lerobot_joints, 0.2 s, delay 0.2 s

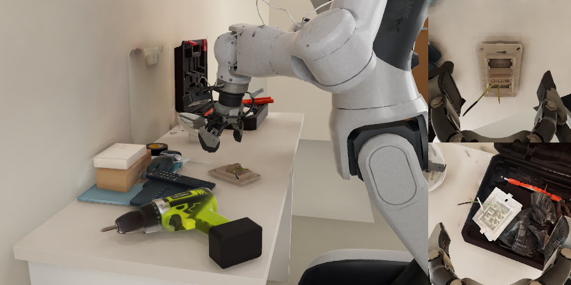R joints -109 -77 123 -134 -50 -29 62, 356 -332 187, 78 25 -57, 31 -95 0, 121. L joints 65 -38 -46 -121 41 20 -77, 316 202 77, 19 -11 -98, -51 -86 0, 96. Camera 80 1227 388, 24 -93 -28, -97 -24 -1
{"right_j1.pos": -108.6, "right_j2.pos": -77.3, "right_j3.pos": 123.0, "right_j4.pos": -133.8, "right_j5.pos": -50.4, "right_j6.pos": -29.3, "right_j7.pos": 61.9, "right_grip.pos": 100, "left_j1.pos": 64.7, "left_j2.pos": -37.8, "left_j3.pos": -45.7, "left_j4.pos": -121.4, "left_j5.pos": 41.5, "left_j6.pos": 19.8, "left_j7.pos": -77.0, "left_grip.pos": 80}

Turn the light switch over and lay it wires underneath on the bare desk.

{"right_j1.pos": -108.6, "right_j2.pos": -77.3, "right_j3.pos": 123.0, "right_j4.pos": -133.8, "right_j5.pos": -50.4, "right_j6.pos": -29.3, "right_j7.pos": 61.9, "right_grip.pos": 100, "left_j1.pos": 62.6, "left_j2.pos": -37.1, "left_j3.pos": -40.4, "left_j4.pos": -118.9, "left_j5.pos": 40.4, "left_j6.pos": 20.6, "left_j7.pos": -72.7, "left_grip.pos": 79}
